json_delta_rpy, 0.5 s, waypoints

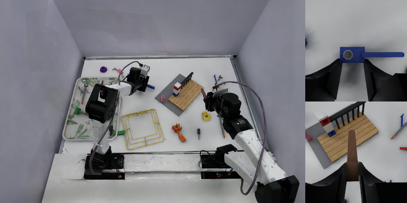R 280 -233 199, 89 23 -39, 25 -97 0, 20. L 481 114 42, 69 -32 -65, -43 -90 -1, 39. Camera -173 54 959, 50 0 -87, -1 -100 0

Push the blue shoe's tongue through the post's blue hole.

{"right": {"grip": 0.00}, "left": {"position": {"x": 16.6, "y": -95.9, "z": 7.2}, "rotation": {"roll": -2.7, "pitch": -3.6, "yaw": -14.1}, "grip": 0.00}}
